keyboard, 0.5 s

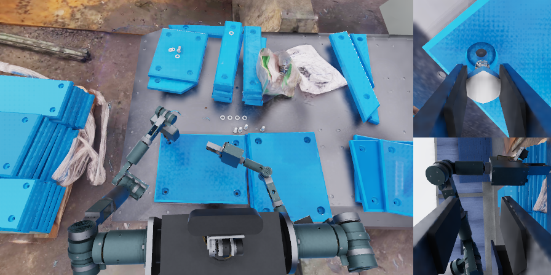R 20 1112 383, -90 1 43, -1 100 -4, 30. L -206 1294 500, 0 100 -5, 80 -3 -60, 22. Camera 1396, 0 93 36, 100 -1 0

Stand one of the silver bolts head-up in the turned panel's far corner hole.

R> x1 L> d2 f7 w1 x7
